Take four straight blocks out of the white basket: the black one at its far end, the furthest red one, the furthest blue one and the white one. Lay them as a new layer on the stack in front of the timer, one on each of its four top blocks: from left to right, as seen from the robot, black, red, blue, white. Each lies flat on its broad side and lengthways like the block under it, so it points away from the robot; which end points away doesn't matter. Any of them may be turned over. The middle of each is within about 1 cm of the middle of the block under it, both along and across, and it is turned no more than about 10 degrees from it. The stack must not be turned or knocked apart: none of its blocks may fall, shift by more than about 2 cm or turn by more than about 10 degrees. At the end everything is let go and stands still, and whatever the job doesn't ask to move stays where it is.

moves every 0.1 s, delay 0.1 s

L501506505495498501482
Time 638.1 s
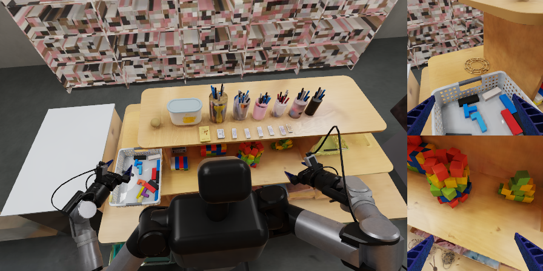C555 R605739367463560571589500546104e608654268 L396734374526524594596502472103e405727251

L501512510491497501482
L504517515487496502491
L503522519484495502500
L507525521483496503500
L505528521483495503500
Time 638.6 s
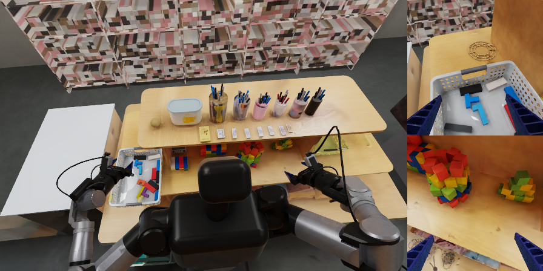C555 R605739367463560571589500546104e608654268 L395742382518544588598499481086e395714256

L505518513490498502500
L503518513490497502500
L501525519486494502500
L504519516490498502500e490481536
L502521515489497502500
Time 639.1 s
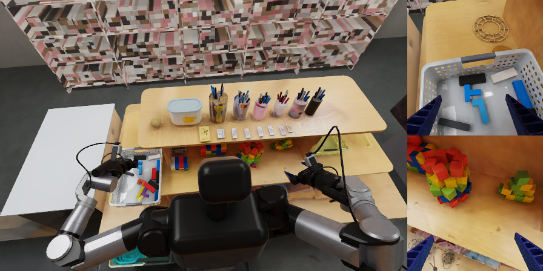C555 R605739367463560571589500546104e608654268 L397754391510564576599498489086e386693277

L501526519486494502500
L501518516489497503500
L492514509491497503500
L498515508493497502500e530437556
L501524510490497503500
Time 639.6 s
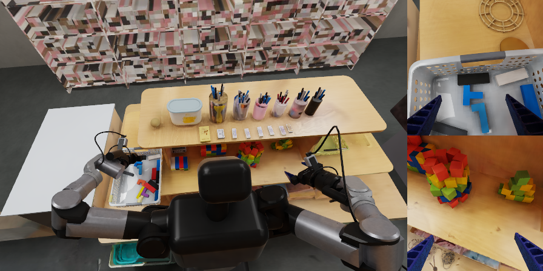C555 R605739367463560571589500546104e608654268 L397763399503577564600498498086e389671302

L501522508490498502500
L499517511493498502500
L499518509493497501500
L501515509494498501500
L500511507496499501500
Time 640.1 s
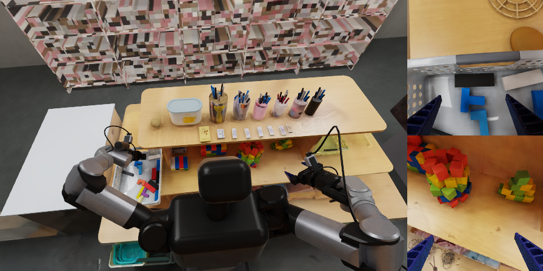C555 R605739367463560571589500546104e608654268 L398772403499585552600499502086e398665320

L499510504
L499509502
L500507502
L501505502
L501505502
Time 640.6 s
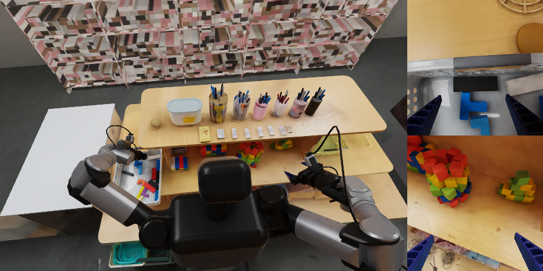C555 R605739367463560571589500546104e608654268 L397777405499587550600500502086e400667325

L500505502
L500505502
L501505502
L501503501
hold
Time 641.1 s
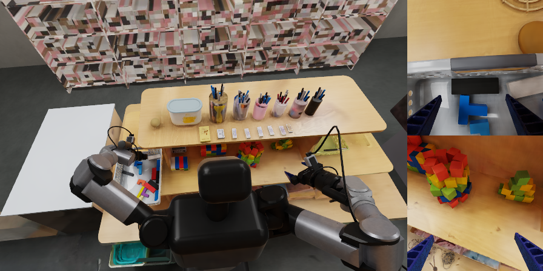C555 R605739367463560571589500546104e608654268 L397779405499587550600500502086e400669327

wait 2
L501507507
L502515513
L501514510
L500511504
L500508501
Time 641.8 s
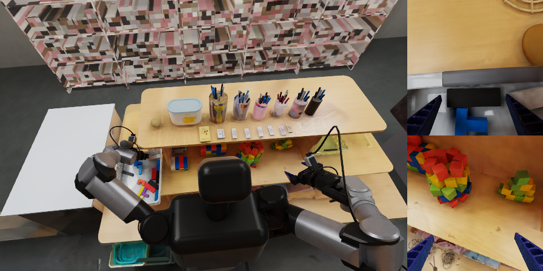C555 R605739367463560571589500546104e608654268 L398784409499587550600500502086e401672331

L501506501
L500502501501499500460
L501500500501499499460
L500500498499501500460
L499501499499500500460
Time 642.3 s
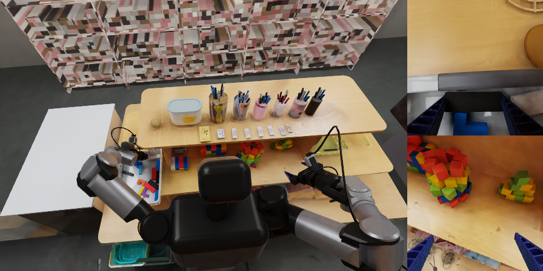C555 R605739367463560571589500546104e608654268 L398786409499586550600500503071e402673333

L500500500500500500460
L500500499500500500460
L500492499
L500483500
L500477495
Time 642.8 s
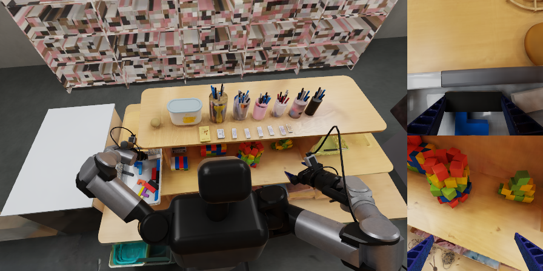C555 R605739367463560571589500546104e608654268 L397783409498587550600500503071e401672331

L502476488
L500487489
L501497496
hold
hold
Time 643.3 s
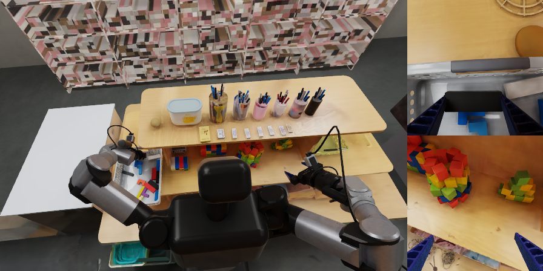C555 R605739367463560571589500546104e608654268 L398777406499587550600500503071e400667326

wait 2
L505495491501498499490
L511491482501496497490
L517489475500495497490
L519488474500494497490
L515490477499496498490
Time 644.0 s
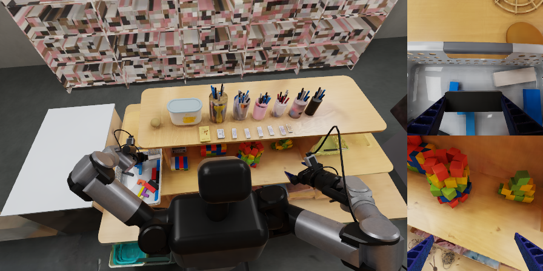C555 R605739367463560571589500546104e608654268 L404772398499586551599495511071e404659323

L517491480499494498490
L525488480499493498490
L529486482499494498490
L528489481498493498490
L529490482498492498490
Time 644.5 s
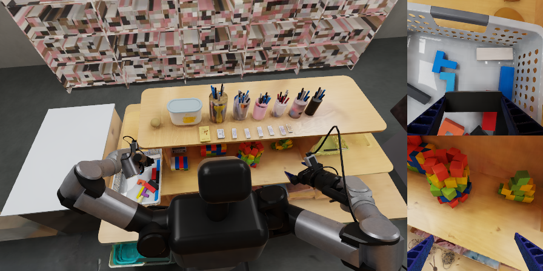C555 R605739367463560571589500546104e608654268 L414768388495587548597493523071e401656315

L531490481498492499490
L519493489499496500490
L520495490499497500490
L526496486498492500490
L533496483497492500490
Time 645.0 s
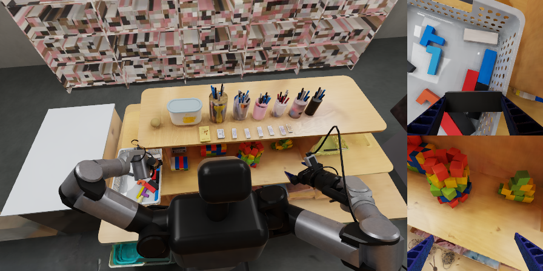C555 R605739367463560571589500546104e608654268 L428764380489589544592492539071e405653316

L519498489498496501490
L520499492500496501490
L528500489500492502490e524495522
L534500487499493502490
L533506489500493502490
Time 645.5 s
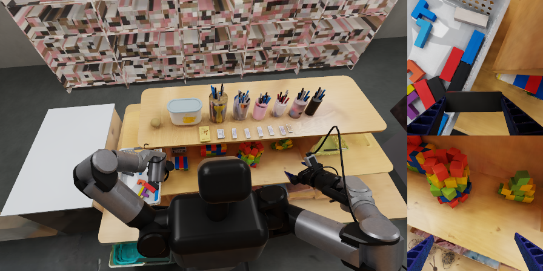C555 R605739367463560571589500546104e608654268 L440763375482590541586494550071e416649325

L532512492502494503490
L531514493501495503490
L529517497500495502490
L529519503501495502490e529527531
L525519503501496503490e520532529
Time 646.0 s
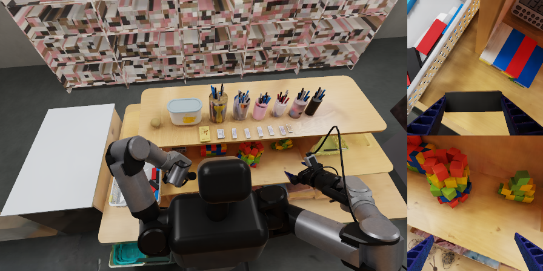C555 R605739367463560571589500546104e608654268 L455770373473588540579497561071e436652341

L523520502500496502490
L518519503500497501490
L514517504500498501490e493540519
L510513502e487539516
L506512500
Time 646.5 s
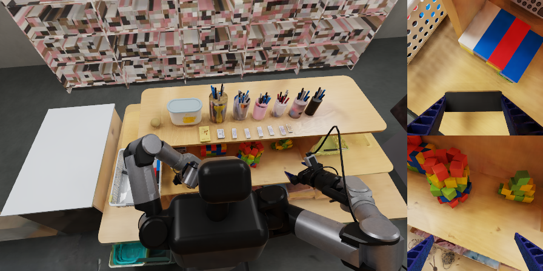C555 R605739367463560571589500546104e608654268 L464779374467586539576500564071e442668353

L502511500
L500510500e492521505
L501508500e491520504
L501506500
L501504500
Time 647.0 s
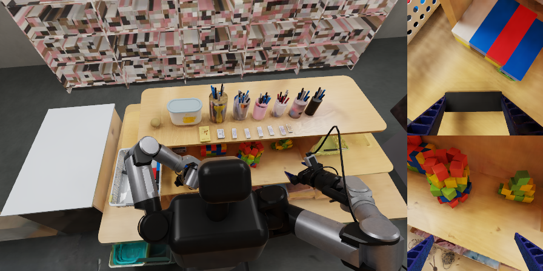C555 R605739367463560571589500546104e608654268 L465784374468587538576500565071e438679356

L500504500
L500505500e492518502
L499506500e490521502
L500505499
hold
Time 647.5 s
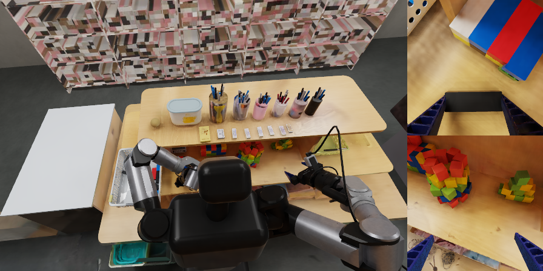C555 R605739367463560571589500546104e608654268 L465787374468587538576500565071e435684356

hold
hold
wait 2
L500500500500499500517
L500500500500499500517
L500500500500500500514
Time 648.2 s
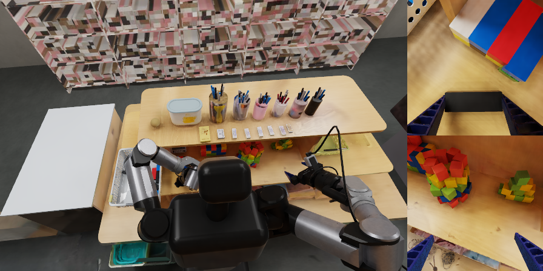C555 R605739367463560571589500546104e608654268 L465787375467587538576500565079e435685356

hold
hold
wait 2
L501497500498508501500
L501494500495516502500
L500492500495517502500
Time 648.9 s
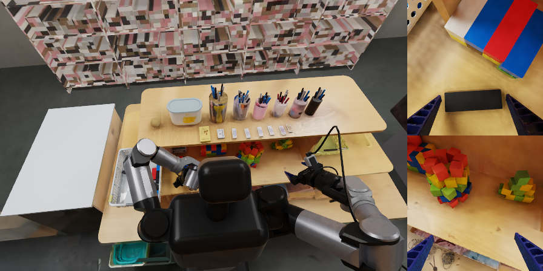C555 R605739367463560571589500546104e608654268 L466785375471588539583503555087e433683355

L499492500496517502500e481496494
L498493499496518501500e478498493
L499493498496518500500
L499493498496518501500
L497494497497518501500
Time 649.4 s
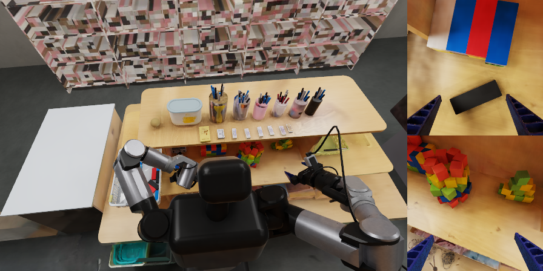C555 R605739367463560571589500546104e608654268 L466781374483590540597508523087e424680351

L496498497498518501490e479497490
L495500496498519501490e479500489
L496502494498518500484
L495502495498518501489
L495502494498518501484
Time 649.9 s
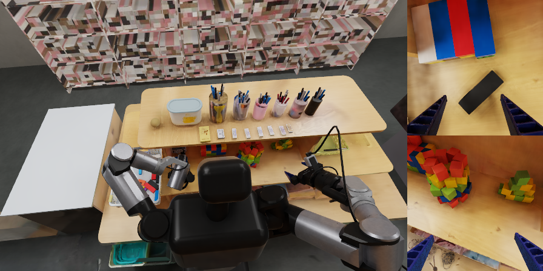C555 R605739367463560571589500546104e608654268 L464781373496591541599510487068e414677345

L495501496500518501489
L494501495500518501485
L495501494500518501489
L497501497500510501494
L497502496500510501489
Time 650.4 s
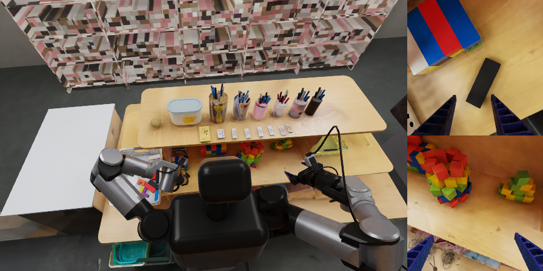C555 R605739367463560571589500546104e608654268 L462781371506591541591512459047e407675339

L497502497501517501490
L495502496502518501492
L496502497502518502500
L498502496502518503500
L498502499503517502500
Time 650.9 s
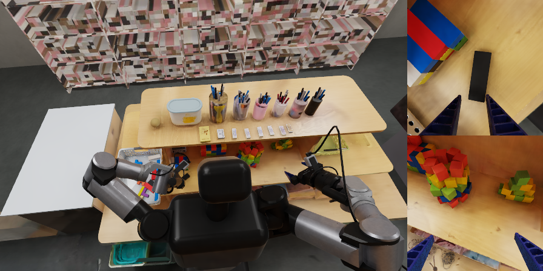C555 R605739367463560571589500546104e608654268 L461782370516590540573517433034e403675334

L498502498502509501500
L498501499
hold
hold
hold
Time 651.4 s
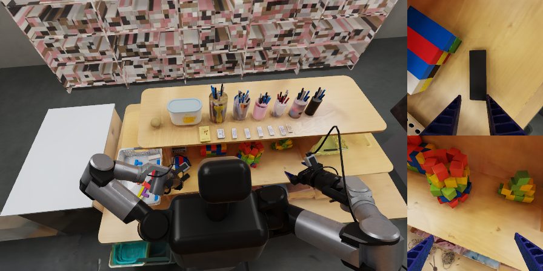C555 R605739367463560571589500546104e608654268 L461782370520589541564520426034e401675332

L501503498
L502505498499501500500
L502507498
L501509500
L500509500
L500506500
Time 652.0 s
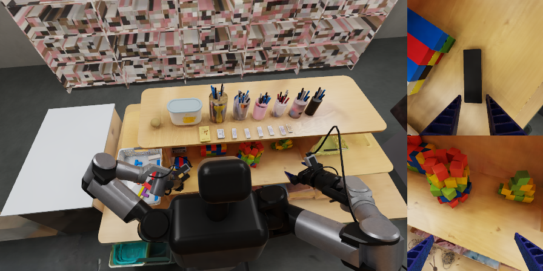C555 R605739367463560571589500546104e608654268 L462785369520590539563519425034e402676334

L500503501500500500465
L500501501500500500465
L500500501500500500476
L500500500500500500476
L500500500500500500476
L500495500
L500491500
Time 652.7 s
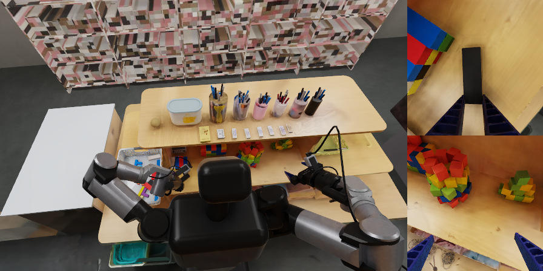C555 R605739367463560571589500546104e608654268 L462786369520590539564519425024e402677334

L501484501
L501480500
L501487501
L500496500
hold
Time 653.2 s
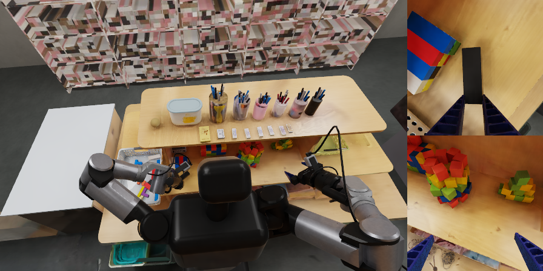C555 R605739367463560571589500546104e608654268 L462779369520590540564519425024e402672331

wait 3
L500495501498494500490
L500489502496487501490
L501483505497484501490
L501482505498483501490
L499484506500482501490
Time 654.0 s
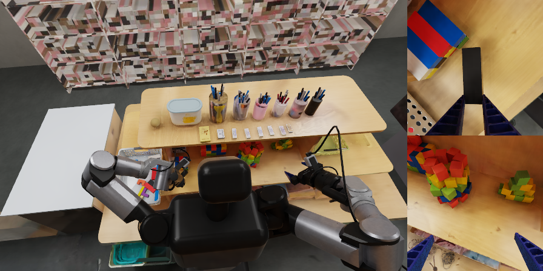C555 R605739367463560571589500546104e608654268 L461775369511592537577515439024e405669333

L499485507501482501490
L498488508501482501490
L497490511502482502490
L496493512502482502490
L496494513503482501490
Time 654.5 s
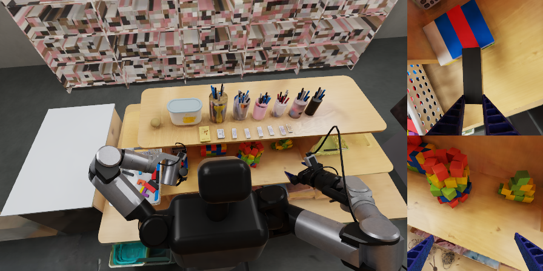C555 R605739367463560571589500546104e608654268 L459770372495592538594518469024e412665337

L494497514503482502490
L494499515502482502490
L494502517502483501490
L494504517502485501490
L495504512502490501490
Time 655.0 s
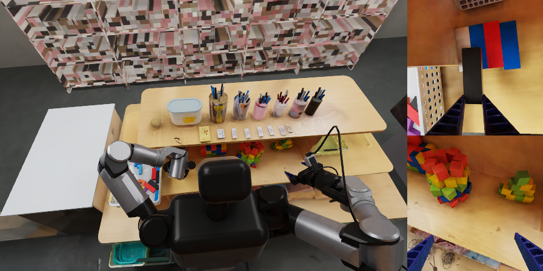C555 R605739367463560571589500546104e608654268 L455769379480590538598521502024e419665343

L496504510501496501490
L496505508
L497505507
L498504506
L498503505
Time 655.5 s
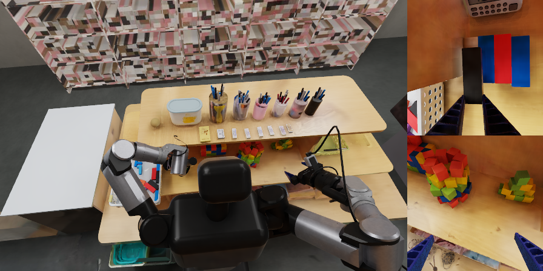C555 R605739367463560571589500546104e608654268 L454771384477590537597522508024e420668345

L498503505
L498503505e496507501
L498503504e495507501
L499502504
L499501503
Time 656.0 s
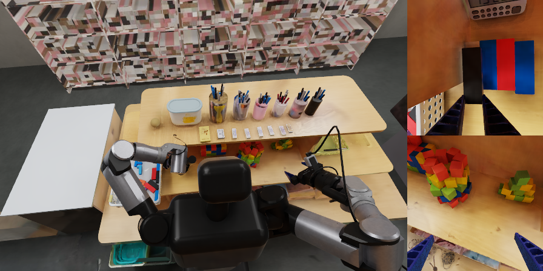C555 R605739367463560571589500546104e608654268 L452773385477590537597522508024e419670345

hold
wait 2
L499502503
L497504506
L497505505
L497505502
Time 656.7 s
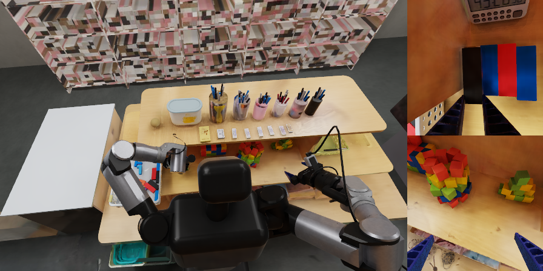C555 R605739367463560571589500546104e608654268 L452774387477590538597522508024e419670345

L499503500499500500514
L499501500499500500510
L500500500500500500507
hold
hold
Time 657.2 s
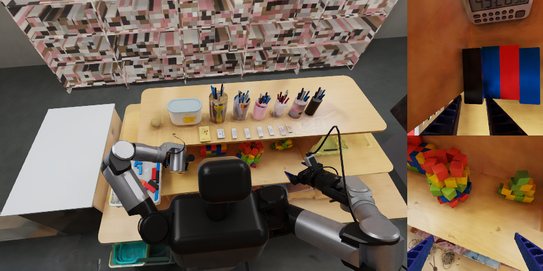C555 R605739367463560571589500546104e608654268 L451775388477590537597522508034e419671346

hold
L501495496
L502490493
L500486482499500501500
L498485472498499502500
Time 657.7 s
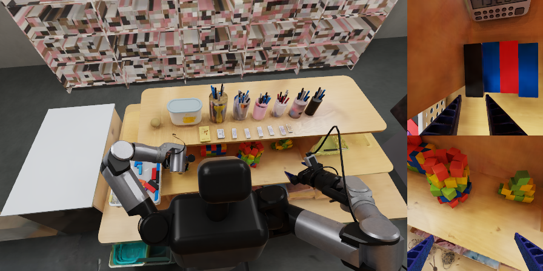C555 R605739367463560571589500546104e608654268 L451772385476590536597522508034e418669345

L499490479
L497491479499500501500
L492489472498499502500
L493490473497499502500
L488490477497498500500
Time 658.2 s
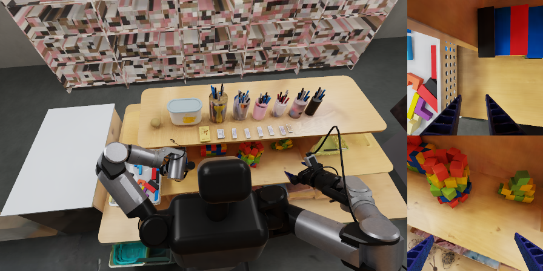C555 R605739367463560571589500546104e608654268 L449767371473591532596526509034e415665340

L481489477497498499500
L484492483
L478496493498499498500
L469498499498499496500
L477499499499498497500
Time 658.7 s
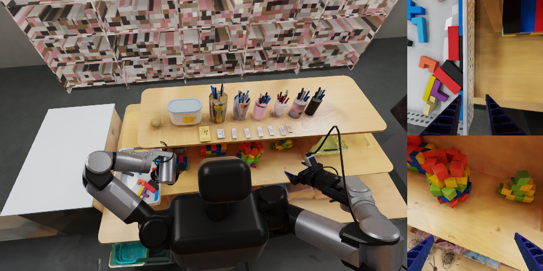C555 R605739367463560571589500546104e608654268 L439763363475593527597523509034e405664329

L481503507501500496500
L477507517503502495500
L475507516503499496500
L480511517503500495500
L482516523505502495500
